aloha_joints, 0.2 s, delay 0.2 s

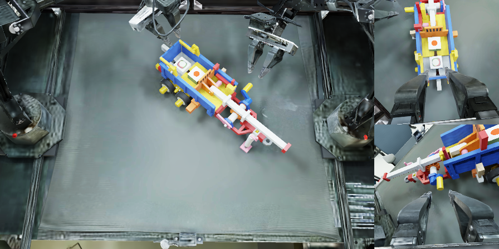R joints -58 15 28 52 90 -113, 130 -187 121, -78 43 -46, 61 68 -40, 29. L joints 41 14 -4 -40 77 92, 189 47 193, -43 -47 -77, -72 69 -2, 27. Camera -362 5 993, 35 0 -93, 1 -100 0
[0.717, 0.239, -0.071, -0.705, 1.338, 1.612, 0.45, -1.018, 0.259, 0.483, 0.904, 1.575, -1.968, 0.48]

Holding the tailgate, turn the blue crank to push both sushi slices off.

[0.953, 0.281, 0.086, -0.959, 1.416, 1.928, 0.45, -1.018, 0.259, 0.483, 0.904, 1.575, -1.968, 0.50]
